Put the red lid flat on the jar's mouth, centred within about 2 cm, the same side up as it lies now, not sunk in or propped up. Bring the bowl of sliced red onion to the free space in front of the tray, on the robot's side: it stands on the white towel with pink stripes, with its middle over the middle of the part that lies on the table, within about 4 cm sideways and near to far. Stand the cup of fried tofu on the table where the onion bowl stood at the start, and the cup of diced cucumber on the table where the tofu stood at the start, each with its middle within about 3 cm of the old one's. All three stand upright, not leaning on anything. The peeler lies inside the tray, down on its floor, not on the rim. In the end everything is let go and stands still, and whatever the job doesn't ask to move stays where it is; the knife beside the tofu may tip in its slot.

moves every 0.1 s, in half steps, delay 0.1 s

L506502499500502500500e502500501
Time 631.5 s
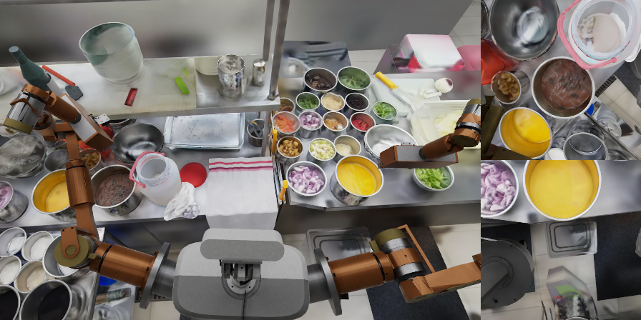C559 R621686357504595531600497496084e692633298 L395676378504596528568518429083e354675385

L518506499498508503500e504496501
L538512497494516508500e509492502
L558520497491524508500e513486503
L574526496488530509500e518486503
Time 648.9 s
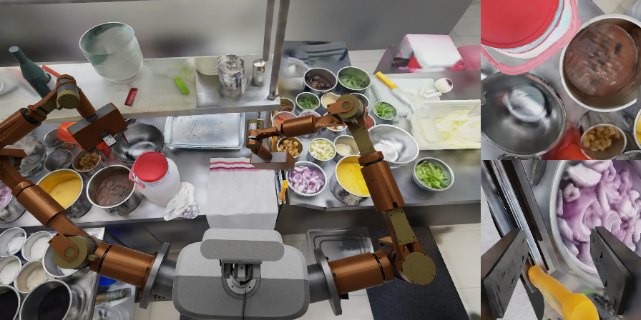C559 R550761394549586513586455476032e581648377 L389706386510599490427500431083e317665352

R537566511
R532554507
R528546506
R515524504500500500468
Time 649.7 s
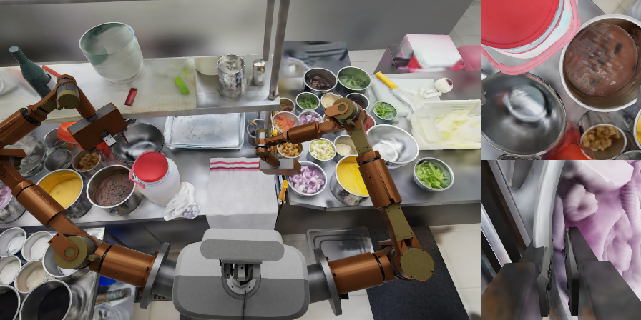C559 R557773395549586513586454475005e585653380 L389706386510599490427500431083e317665352

hold
R500468500
R500434500
R502424501
R500430500
R500460500
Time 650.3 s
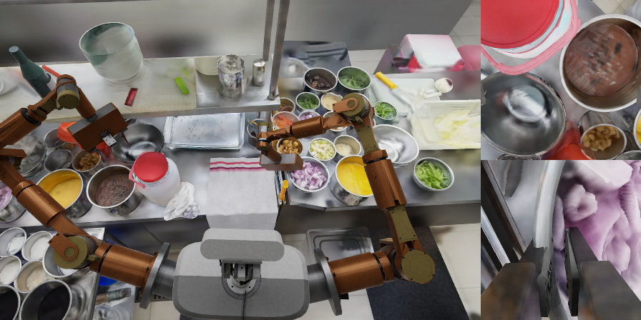C559 R558760395549586513586454475005e587648378 L389706386510599490427500431083e317665352

R500488503
hold
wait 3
R498470499
R496442499
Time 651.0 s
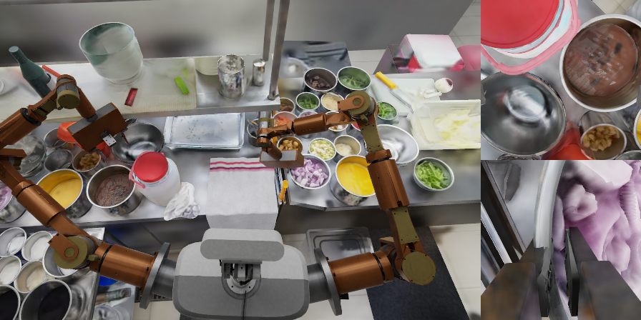C559 R557755395550586513585454476005e588642376 L389706386510599490427500431083e317665352

R486416499
R475404496
R453424489500480500496
R435444483500460500496
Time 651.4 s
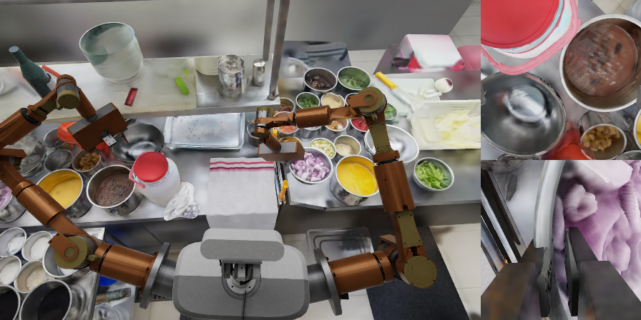C559 R550738394548586517588454484005e585634371 L389706386510599490427500431083e317665352

R410470473500444500496
R392490467502434501496
R383500462502432501496
R381500464500432500496
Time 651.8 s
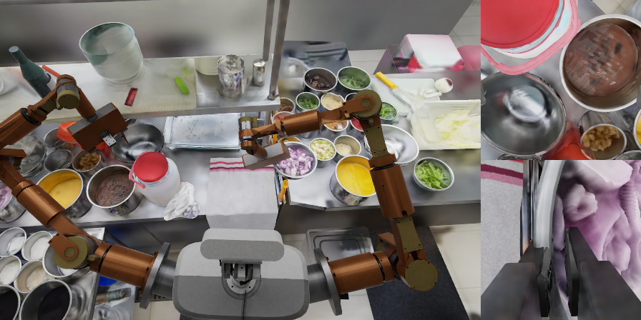C559 R531736388536586535587455521005e577630366 L389706386510599490427500431083e317665352

R384508464500430500496
R387514463500430500496
R405530469500442500496
R414544474502448501496
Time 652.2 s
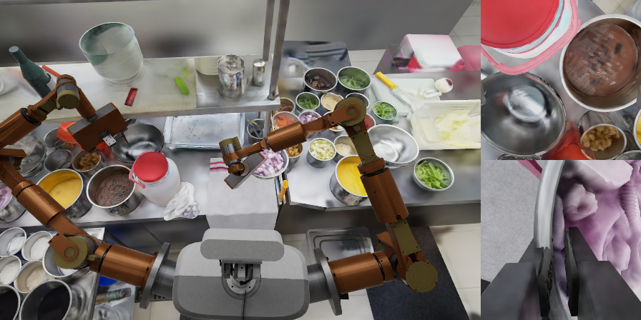C559 R505740381512586549563455563005e564633363 L389706386510599490427500431083e317665352

R433568481500466500496
R448588485500482500496
R462602491500486500496
R471608492500486500496e463594522
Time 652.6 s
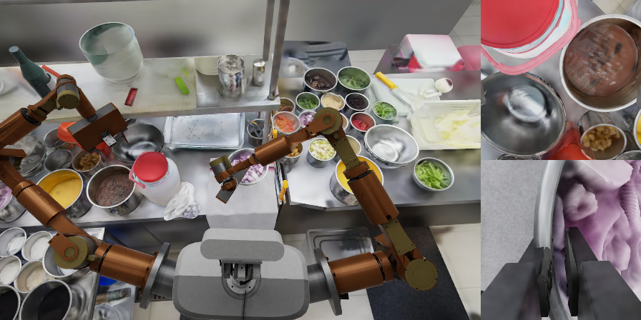C559 R494758378504586551552455572005e555644364 L389706386510599490427500431083e317665352

R482584494500492500496e479584524
R490562493
R494544498
R498536499
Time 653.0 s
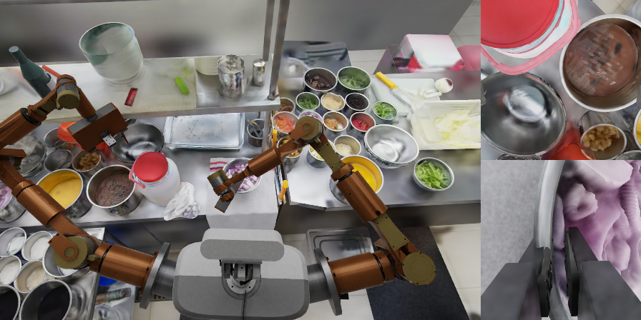C559 R492770378503586551551455573005e552656367 L389706386510599490427500431083e317665352

R498520499e508540519
R498504499e514536521
R501502498498500499528
R500502500500500500528
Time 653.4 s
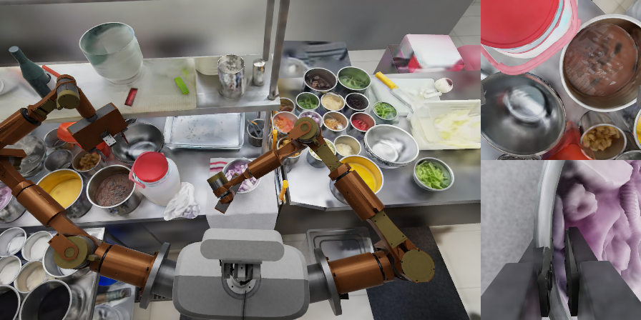C559 R492772378503586551550454573025e552661369 L389706386510599490427500431083e317665352

R500500500500500500514
Re507512508
Re507514508
hold
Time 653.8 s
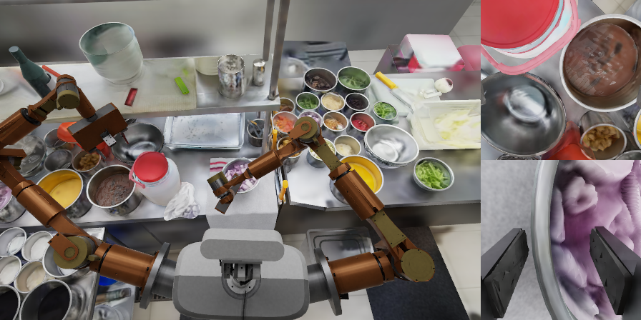C559 R492773377504586551550454574032e553662369 L389706386510599490427500431083e317665352

hold
hold
R499474484
R499448469
R518428496489502494500
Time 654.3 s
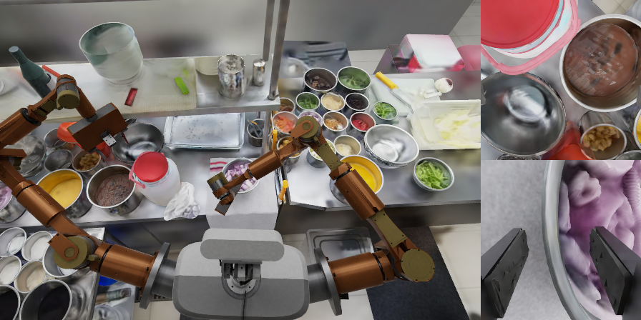C559 R493766373504587549549455575032e557659371 L389706386510599490427500431083e317665352

R540420526477506490500e572468531
R561428549473506486500e593480539
R578436563468502483500
R590464557477470484500
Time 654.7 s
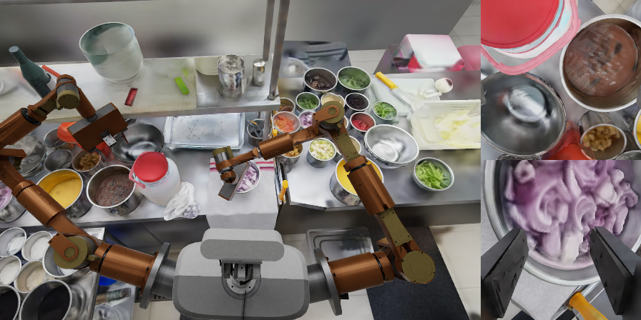C559 R504752383515593533546464581032e571653375 L389706386510599490427500431083e317665352

R598488550486440489500
R604502545490428490500
R607506545490430490500
R608510543490430490500
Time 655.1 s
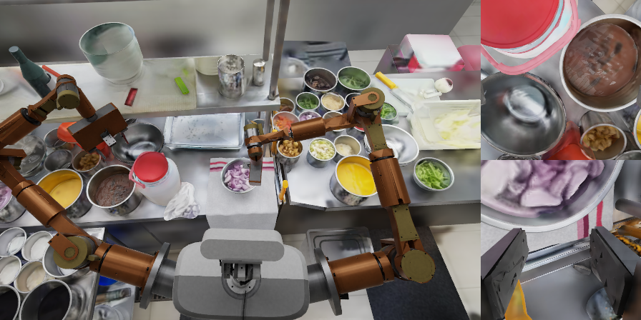C559 R524751392506595529496471596032e597650380 L389706386510599490427500431083e317665352

R604510542490430490500
R597518537491432483500
R586526529491434475500e563502493
R571538519493436470500e521504499
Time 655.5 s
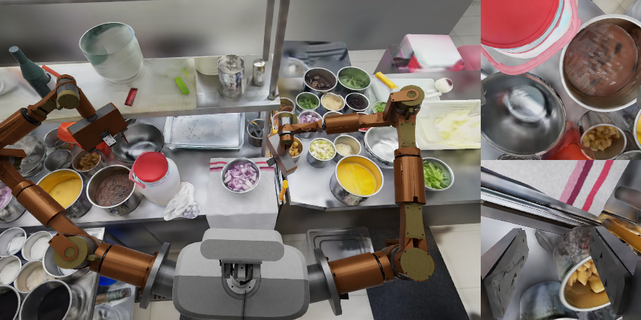C559 R547756401506597525438484577032e617651380 L389706386510599490427500431083e317665352

R561546516497438465500
R543538510498452470500
R528526506497468480500
R515514504497484490500
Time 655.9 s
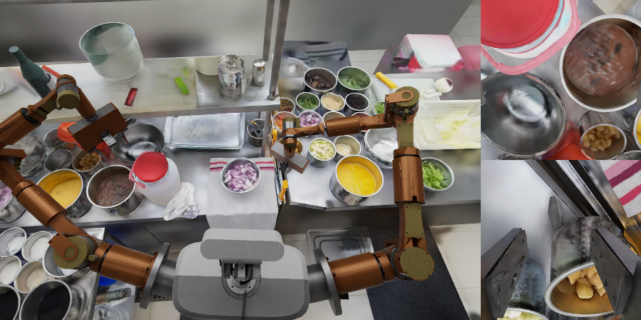C559 R555763403515595526416499554032e618652381 L389706386510599490427500431083e317665352

R504502501
hold
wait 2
R507526508
R511552516501502498500
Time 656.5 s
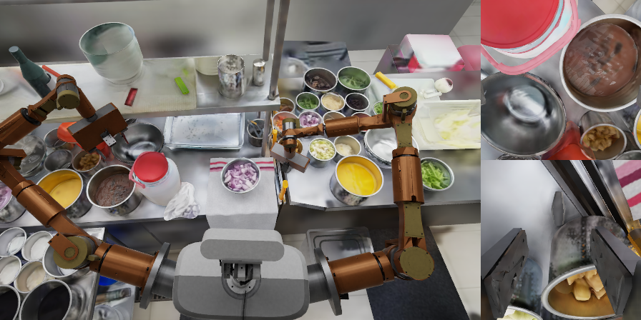C559 R555765403515595526415499553032e617655382 L389706386510599490427500431083e317665352

R514570518
R513576520500502500500
R513564515
R509548512
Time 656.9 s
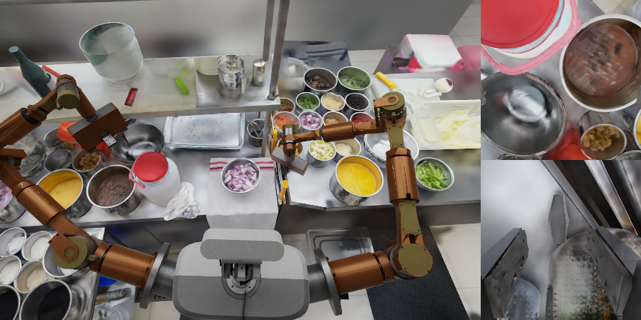C559 R559780408517595526416500555032e617664384 L389706386510599490427500431083e317665352

R507540510
R507538508
R505522504500500500476
R502506501500500500476
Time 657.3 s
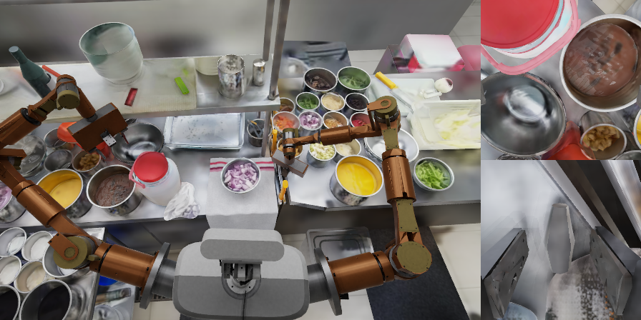C559 R560786409517595526416500555016e616668385 L389706386510599490427500431083e317665352

R502502501500500500492
R500502500500500500492
R500500500500500500492
hold
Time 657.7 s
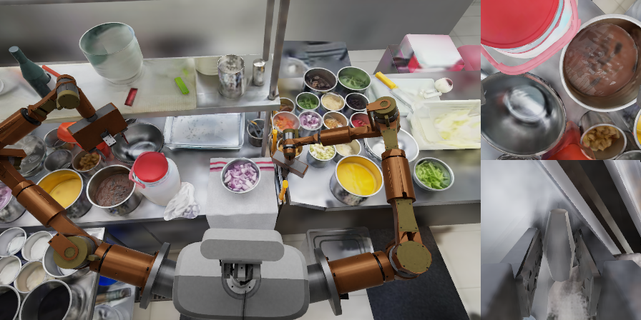C559 R560786409517595526416500555016e616667385 L389706386510599490427500431083e317665352

R496480495
R493460490
R489440484
R487426480
R487438485
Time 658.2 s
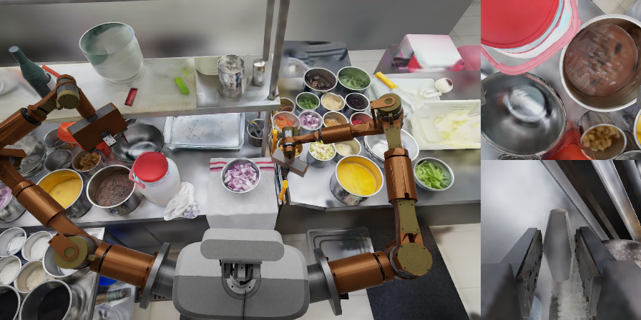C559 R557774405517595526416500554016e616661383 L389706386510599490427500431083e317665352

R492458491
R496478495
R498494499
hold
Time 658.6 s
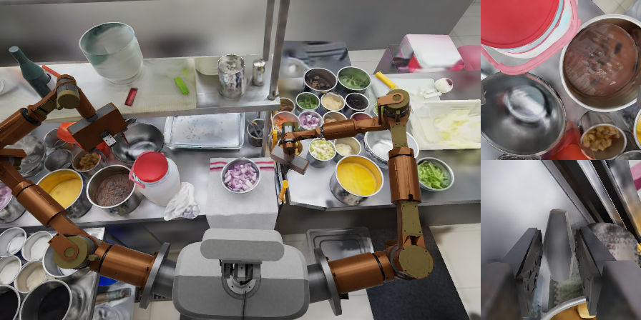C559 R557770404517595526416500554016e618657382 L389706386510599490427500431083e317665352

hold
R495488496505516514490
R489476494508532526490
R482464494512544537490
R476456492514552544490
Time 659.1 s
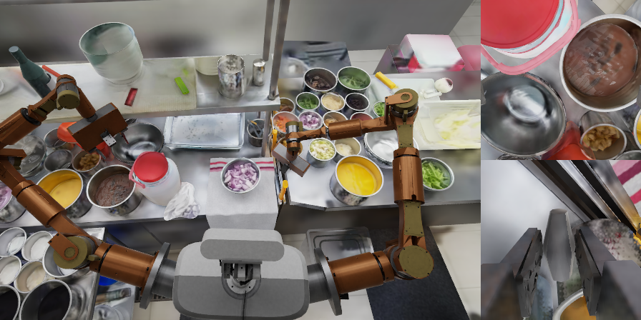C559 R553764402504595530436480574016e623655381 L389706386510599490427500431083e317665352

R450456497519546545490
R420460502521538544490
R392466505524530544490
R376468510525528542490
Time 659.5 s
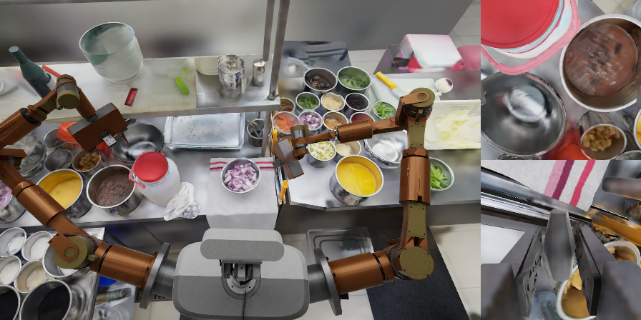C559 R536755404484587547472450582016e620655381 L389706386510599490427500431083e317665352

R373478521527526541490e411518517
R382486532527528541490e407530516
R391498550509532547490
R400512561491534554490
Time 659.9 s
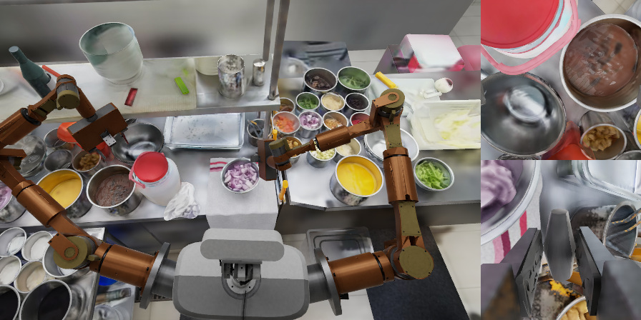C559 R513753410471573562505437577016e609662384 L389706386510599490427500431083e317665352

R410522580487536556490
R417532585488536554490
R416534592487538556490
R415534594486536557490
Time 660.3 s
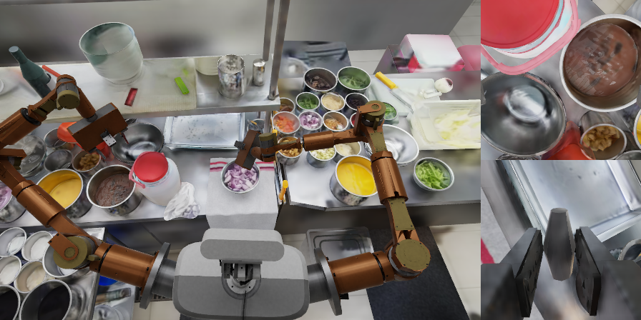C559 R495757430460564566551456574016e603682386 L389706386510599490427500431083e317665352

R428536583487532550490e458590493
R439538572488530541490e453578489
R460538555488516516490
R469536540485502496490
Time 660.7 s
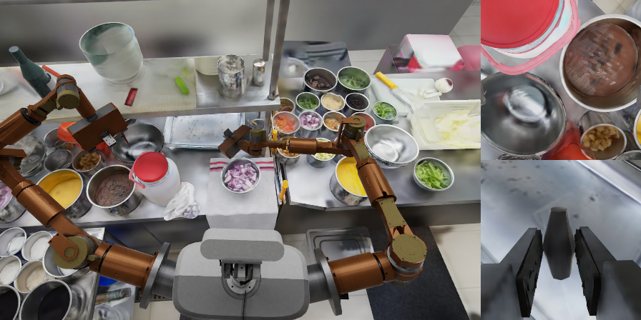C559 R481766446457560567573480565016e593697385 L389706386510599490427500431083e317665352

R478534536485500491490
R477534533485500491490
R478536531485502491490
R481532528485502493490
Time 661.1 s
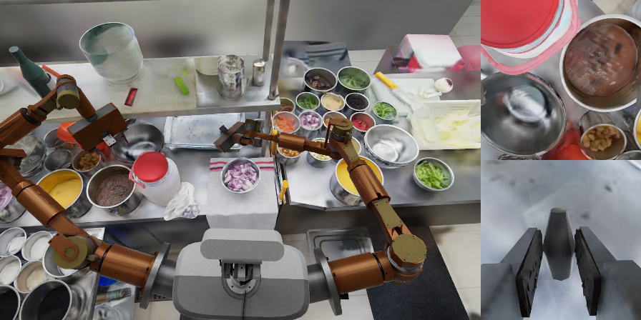C559 R478773454462569561572481566016e585699383 L389706386510599490427500431083e317665352

R487518513491500495490
R496504502
R498498499500500500517
R500500500500500500517
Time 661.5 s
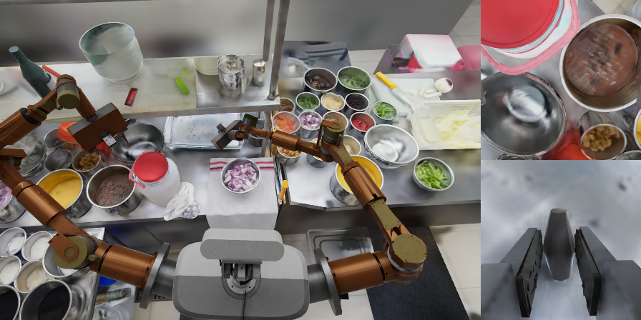C559 R476774455463572559572483567029e579700382 L389706386510599490427500431083e317665352

R502500501500500500506
hold
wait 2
R509482482508500506500
R518462463517500511500
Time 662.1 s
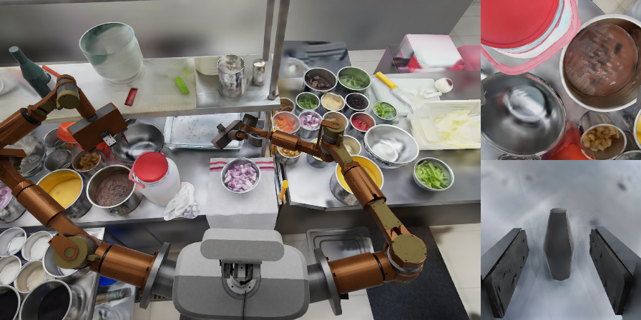C559 R476773453461570560573484567032e583699383 L389706386510599490427500431083e317665352

R531452453523498513500
R537448445526498515500
R551454433513494500500
R564462423498492483500
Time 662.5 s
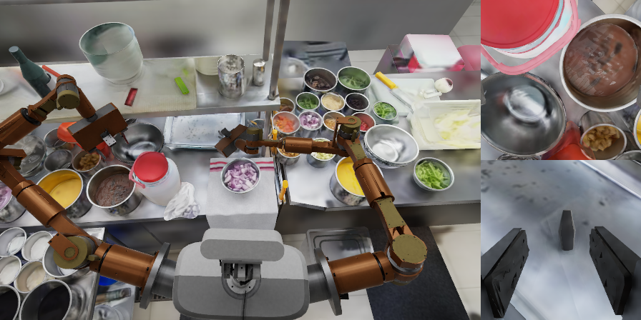C559 R484764440455559567572479566032e596693385 L389706386510599490427500431083e317665352

R580466420494490475500
R580464413492488474500e549406502
R585468416492490474500e542406497
R582466417492490474500
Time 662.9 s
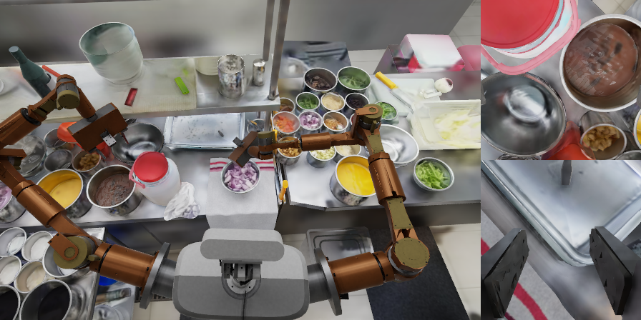C559 R500756422462570561562471573032e607678386 L389706386510599490427500431083e317665352

R588474432492490474500
R593478445492488474500
R602484465480486477500
R606490481469482481500
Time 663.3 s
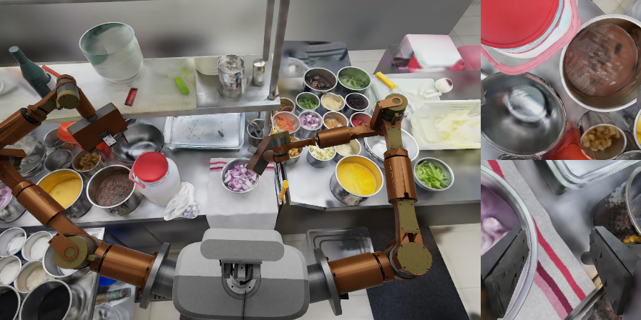C559 R519752409471582550548467582032e619664383 L389706386510599490427500431083e317665352

R615496505465484483500
R618502518465484483500e593478468
R620506524465484483500e578490471
R620506524465484483500
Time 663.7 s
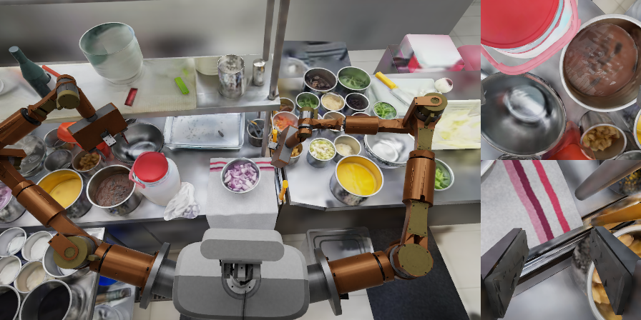C559 R547752413480596520529486595032e639659377 L389706386510599490427500431083e317665352

R593504521473490489500
R565506514481494493500
R531502506491496495500
R507502500
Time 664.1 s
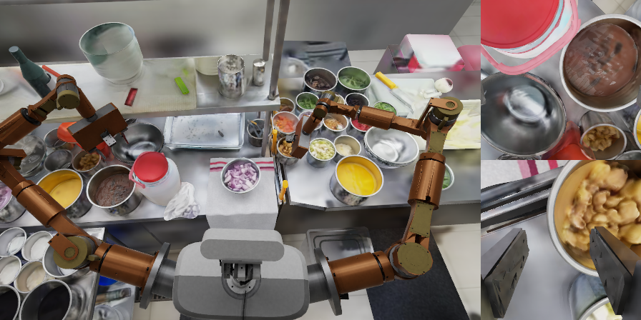C559 R559753416484598508525496597032e645660375 L389706386510599490427500431083e317665352

hold
hold
R494526501
R489552501
R486558502
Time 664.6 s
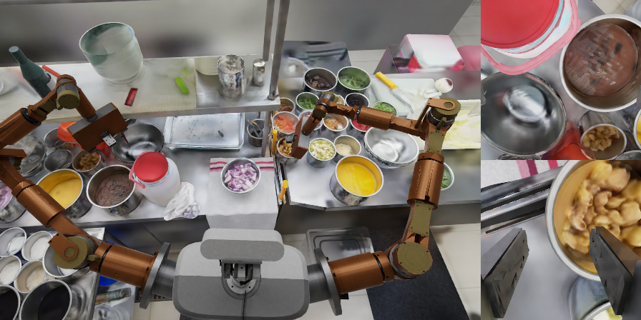C559 R558757416484598508524496597032e644663376 L389706386510599490427500431083e317665352

R488558503
R490550503
R494544501
R497526500500500500468
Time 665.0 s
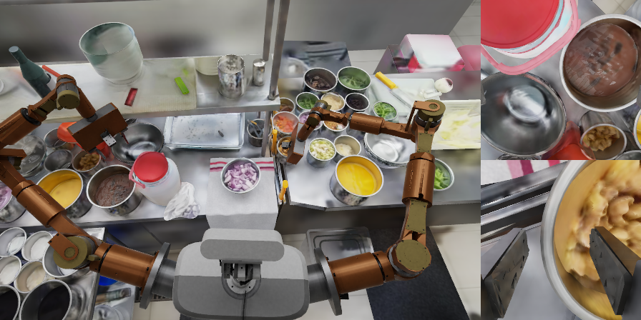C559 R555768416484598508524496597032e641668379 L389706386510599490427500431083e317665352

R500510500500500500468
R500502500500500500488
R499500502
hold
